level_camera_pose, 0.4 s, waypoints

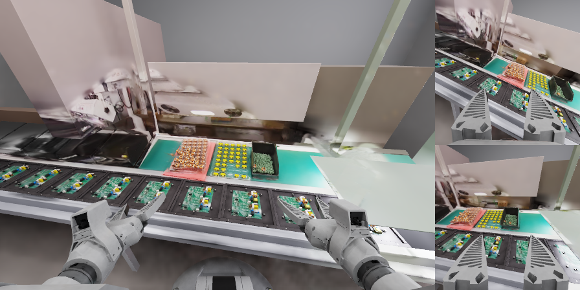R 273 417 340, -3 35 94, 100 1 2, 119. L -240 410 332, -2 36 93, 95 -29 13, 119. Base. Camera 649, 0 50 87, 100 0 0
R568604335497535594600501502119 L440603333498536593595471513119 B500500500

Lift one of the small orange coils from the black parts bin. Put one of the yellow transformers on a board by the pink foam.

B517489511
